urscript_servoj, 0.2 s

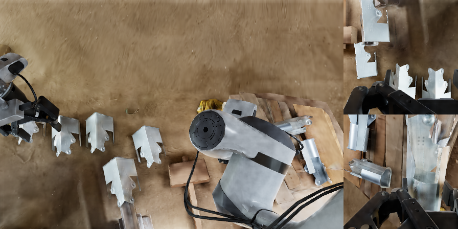R joints 62 -11 -26 -147 -45 127 36, 393 -132 183, 28 -40 -88, -44 76 -48, 48. L joints 14 -20 11 -145 -13 106 11, 326 389 245, -18 -38 -91, -32 90 -31, 87. Camera 86 30 975, 43 7 -90, 15 -99 0
servoj([1.0873, -0.1836, -0.4454, -2.5715, -0.7851, 2.2194, 0.6296]) # right
rq_move(115) # right
servoj([0.2397, -0.3452, 0.1937, -2.5220, -0.2335, 1.8461, 0.1904]) # left
rq_move(1) # left

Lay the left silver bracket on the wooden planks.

servoj([1.0305, -0.2725, -0.4587, -2.6403, -0.8719, 2.2093, 0.7029]) # right
rq_move(231) # right
rq_move(0) # left
